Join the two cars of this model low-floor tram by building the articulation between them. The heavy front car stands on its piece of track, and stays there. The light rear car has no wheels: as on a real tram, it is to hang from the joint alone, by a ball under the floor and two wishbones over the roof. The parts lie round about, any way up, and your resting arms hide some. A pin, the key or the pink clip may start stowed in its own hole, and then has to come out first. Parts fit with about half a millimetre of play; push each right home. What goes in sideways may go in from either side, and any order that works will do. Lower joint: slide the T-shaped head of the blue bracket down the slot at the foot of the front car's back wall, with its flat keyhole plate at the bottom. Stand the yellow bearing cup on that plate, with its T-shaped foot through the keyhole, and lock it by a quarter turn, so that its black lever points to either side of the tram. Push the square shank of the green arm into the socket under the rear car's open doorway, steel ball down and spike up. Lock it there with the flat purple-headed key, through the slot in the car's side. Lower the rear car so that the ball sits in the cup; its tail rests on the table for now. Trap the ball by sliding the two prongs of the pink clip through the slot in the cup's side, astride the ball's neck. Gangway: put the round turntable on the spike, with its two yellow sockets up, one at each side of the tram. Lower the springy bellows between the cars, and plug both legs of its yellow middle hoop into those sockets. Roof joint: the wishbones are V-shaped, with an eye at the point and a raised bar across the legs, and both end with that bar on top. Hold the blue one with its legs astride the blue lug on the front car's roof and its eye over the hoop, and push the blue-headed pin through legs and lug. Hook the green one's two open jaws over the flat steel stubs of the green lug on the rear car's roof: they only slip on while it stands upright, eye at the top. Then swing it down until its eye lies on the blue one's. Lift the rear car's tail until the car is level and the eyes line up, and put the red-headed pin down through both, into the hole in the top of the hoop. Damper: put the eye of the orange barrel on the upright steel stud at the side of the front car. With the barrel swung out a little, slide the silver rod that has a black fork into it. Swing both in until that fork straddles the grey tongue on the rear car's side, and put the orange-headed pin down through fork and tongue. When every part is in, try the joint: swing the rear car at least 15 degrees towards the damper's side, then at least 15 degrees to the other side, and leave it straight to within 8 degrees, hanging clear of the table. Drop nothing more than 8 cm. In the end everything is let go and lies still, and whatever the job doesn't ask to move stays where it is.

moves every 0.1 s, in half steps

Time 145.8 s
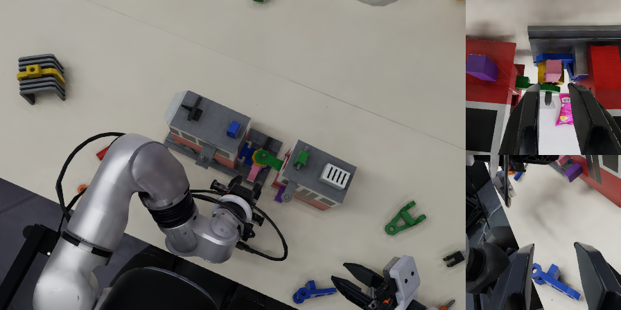C576 R541711254425543550566555552033e556659201 L505721295526572565408498540023e468659288

R485530430415494520500 L487472471489494496500
R495536428413492512500 L489478474482488493500
R522538436415490496500 L485478476466476487500
R544540446417492484500 L481476476455466483500
R565536465420496472500 L475470474445458478500
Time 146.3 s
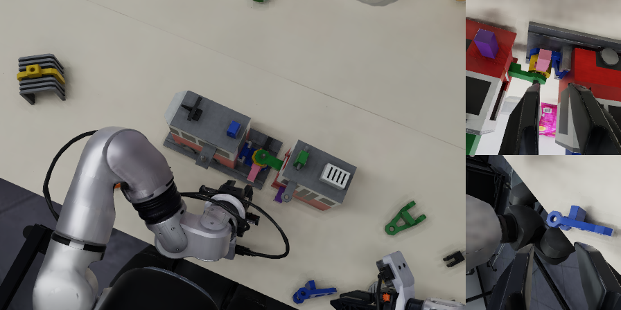C576 R542716243421560514561577518033e558662207 L501715291522582554403512521023e461657290

R575534476423500464500 L476466471439456476500
R573528487434504459500 L476462476438454473500
R568524492445506459500 L479460477437454471500
R564520500449504459500 L476458484439452470500
R562520506449502459500 L475454489439452470500
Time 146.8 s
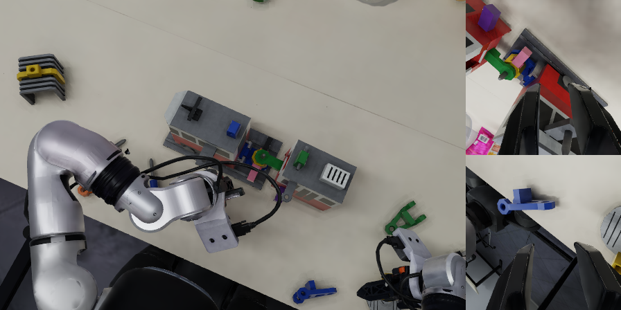C576 R555719247440579486580559492033e558664224 L493709288523595520409528470023e441661292

R565518513447502449500 L474452496441452469500e416510482
R568512520448502442500 L473452503441452469500e420508476
R559506529458498440500 L469452509441450469500
R559498529466496438500 L469452509442450469500
R546492530476492445500 L464446518444448468500
